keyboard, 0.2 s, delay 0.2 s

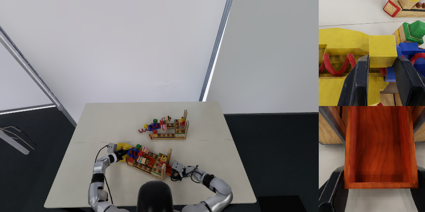R 82 995 347, -64 72 27, 40 1 92, 52. L -220 933 462, 56 47 68, 82 -43 -38, 24. Camera 1015, 0 74 67, 100 0 0

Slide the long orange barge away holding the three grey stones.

R> d5 r1 s3 x12 L> x15
